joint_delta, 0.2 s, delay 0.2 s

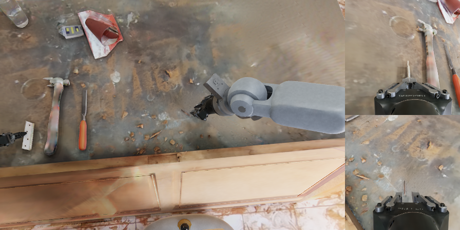R joints 12 48 -77 103 96 -39 20, 481 -51 56, 30 36 -89, 72 -69 -4, 22. L joints 42 -5 31 -71 -95 30 31, 462 529 35, 50 -38 -78, -1 -90 43, 2. Camera 106 58 973, 37 -4 -93, -10 -100 0

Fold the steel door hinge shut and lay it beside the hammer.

R548535437501539515533499 L503492502509503493504540
